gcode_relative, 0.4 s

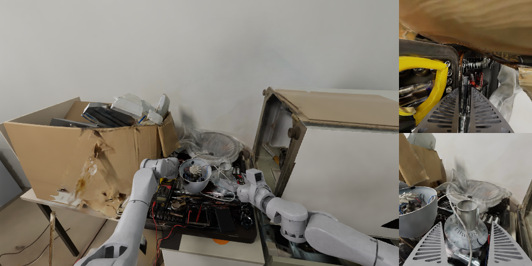R 618 -127 93, 87 32 -37, 34 -94 0, 104. L 766 151 28, 75 -16 -64, 64 -4 77, 23. Base. Camera 45 31 644, 88 0 -47, 0 -100 1

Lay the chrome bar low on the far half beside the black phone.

T1 G91 G1 X0.0 Y0.0 Z0.0 A0.0 B0.0 C0.0 S105.1
T2 G91 G1 X-14.0 Y4.4 Z23.2 A-0.1 B-0.1 C-0.1 S27.7
